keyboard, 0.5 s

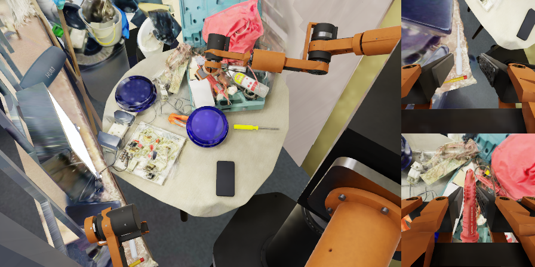R 16 1045 914, -6 79 61, 78 -34 52, 24. L -192 999 267, 6 97 23, 94 -13 30, 47. Camera 1202, 0 86 52, 100 0 0

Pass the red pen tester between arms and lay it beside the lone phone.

R> a51 r55 s61 k10 e3 j13 x14 L> z2
